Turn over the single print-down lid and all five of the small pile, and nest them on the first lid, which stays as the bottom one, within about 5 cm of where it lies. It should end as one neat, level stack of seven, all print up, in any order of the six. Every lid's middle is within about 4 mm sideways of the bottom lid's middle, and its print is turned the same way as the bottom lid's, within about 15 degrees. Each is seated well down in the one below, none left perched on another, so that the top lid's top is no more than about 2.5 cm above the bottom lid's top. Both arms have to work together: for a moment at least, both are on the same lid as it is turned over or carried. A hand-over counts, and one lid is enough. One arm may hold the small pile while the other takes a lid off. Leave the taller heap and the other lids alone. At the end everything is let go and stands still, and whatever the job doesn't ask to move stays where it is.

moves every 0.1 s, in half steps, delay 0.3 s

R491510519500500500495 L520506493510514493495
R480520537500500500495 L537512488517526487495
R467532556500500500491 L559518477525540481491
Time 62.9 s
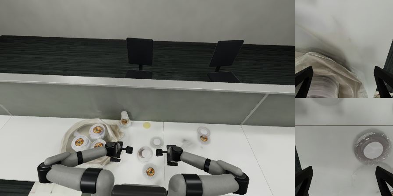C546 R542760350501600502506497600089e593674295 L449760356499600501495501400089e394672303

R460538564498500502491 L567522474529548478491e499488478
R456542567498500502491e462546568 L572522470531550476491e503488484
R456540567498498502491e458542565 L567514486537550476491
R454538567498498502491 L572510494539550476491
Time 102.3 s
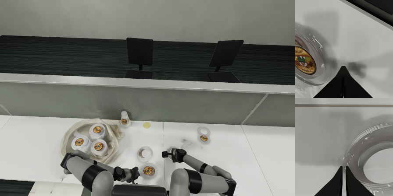C546 R556796361500600501506499600004e593699296 L485798333540591515416543467000e407689319

R500508492
R500508492
R500508492
R500508492
R500498492 L499502514498498508500
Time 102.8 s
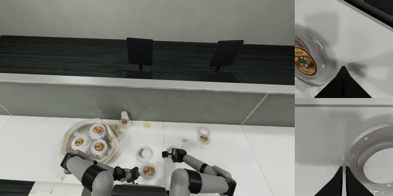C546 R556796361500600501506499600004e593699296 L485798332540591515416542467000e407689320

R500490492 L498504526495498514500
R498476494 L500502538495500514500
R500466496 L502502540497502514500
R502462500502500502500 L508502526499500510500
R502464500502500504500 L515502509
R500472496507498510500 L518500503
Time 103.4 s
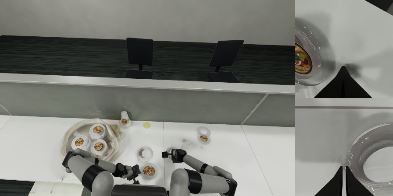C546 R555793359500600500506500600004e594697295 L484799338530595511412532464000e409689321

R500472498511498511500 L521498509
R502478492511500513500 L521498509
R499486484509500517500 L522500505
R499488484511498519500 L520500505
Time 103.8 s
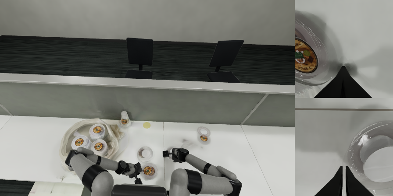C546 R556787359495600503506497600004e596691292 L487799339528595511412530464000e411689324

R501488484513498519500 L522500507
R499490482513500521500 L516500507
R499490482513500523500 L510500505
R499492482513500523500 L502502502
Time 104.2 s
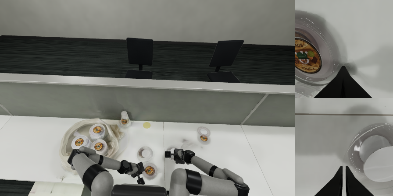C546 R555784356481598510506491599004e598685287 L491798340528595510412530465000e413691325

R503492482513500523500
R505496480513500523500 L492494500
R507496480513502523500 L484486499
R503498476514502525500 L488470499
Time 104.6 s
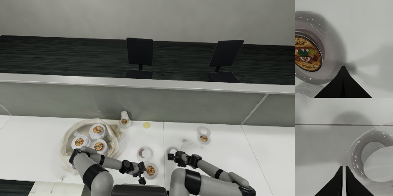C546 R553782353464591520508482598004e599679282 L492798340529595511412530465000e413691325

R501498476514500525500 L494458504
R501496478513500523500 L504448500505502488508
R501494478514502525500 L510444497509504475508
R501496476514502525500 L510446499514504465514
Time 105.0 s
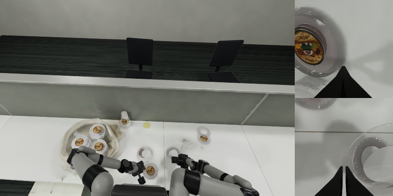C546 R554780350448581529512474596004e599677280 L491793341529595512412531464000e411688324

R501498476512502525500 L512446503518504459510
R499496476514500525500 L516448499517504455516
R499494478514500525500 L516448497517504455511
R495498482511498519500 L514460493514504463511
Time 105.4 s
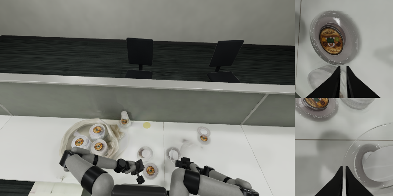C546 R553779347437569536517468593004e599678279 L494783341547587517419550468011e407683320

R493498486509498516500 L512472491510504471506
R496496494506500508500 L508486494505504486500
L502498496
hold
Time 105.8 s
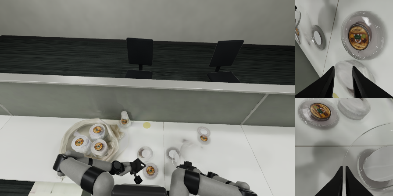C546 R553778342427554541523464590004e600681279 L497773341571566525438575478028e402682315

hold
hold
hold
hold
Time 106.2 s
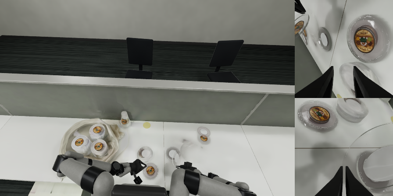C546 R554778342427553542524463590004e600682279 L498772341572565524439576478028e402682314

hold
hold
hold
hold
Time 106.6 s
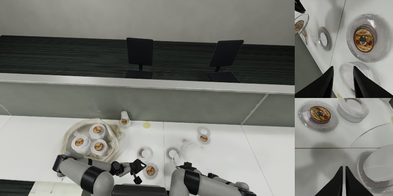C546 R553778342426553542524463590004e600682279 L498773341572565524439576479028e402682314

R495494514511494489500 L505484518490488505500
R490488527523488481500 L512468535479476509500
R486478541534484470500 L523446557469464512500
R485472553542480463500 L524436571467458514500
R481470555544478461500 L524436565463456514500
R485472553544480461500 L526438561461456516500
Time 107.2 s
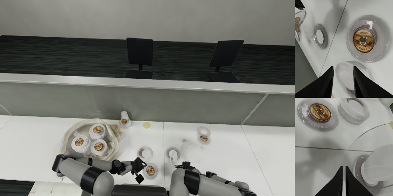C546 R551777345430556544512448585004e600681279 L499768346565572524439568459028e402680315

R483470551544480463500 L531436558461458514500
R483472553544480463500 L535436554461460514500
R481470555546480463500 L533440554461460514500
R477470553546480463500 L531440558461460514500
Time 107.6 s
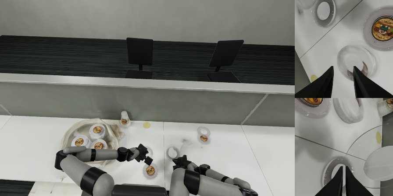C546 R548772355439560551481426565004e600680280 L503756361547585522453546425028e406677321

R479470551544480463500 L531440556459458514500
R479470551542480463500 L535438554459458514500
R479472551544480461500 L539438552461460514500
R479472551544480461500 L539436550461460514500
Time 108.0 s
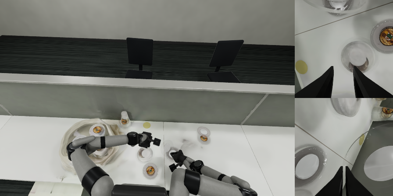C546 R544766365446557562452419533004e600681281 L507744375532594509477517404028e419676331

R479474551542482463500 L539442546459460514500
R479474551542482463500 L541444544461460512500
R477474551544480463500 L542466528461460512500
R481476551542482463500 L539484518463460514500
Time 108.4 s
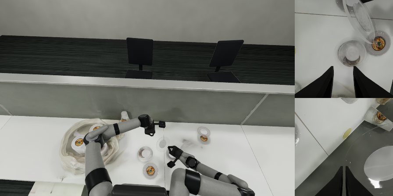C546 R540761375451551571428431500004e600685283 L511734387521597489508487401028e440670339

R490484541532488472500 L534508494469468512500
R494488530525492479500 L529528476477478509500e597500480
R501496518513496489500 L523522479486490503500e551502487
R503500510 L515504489
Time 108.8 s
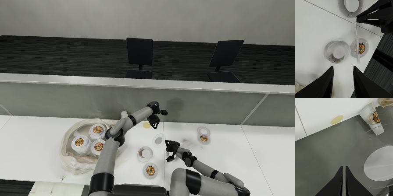C546 R535755384451541577416454471004e599691285 L516730393518594471538466414028e464664339

R506502506 L512494491
R506502504e498492506 L508496494
R506502504 L506496496
R504498504 L506496496
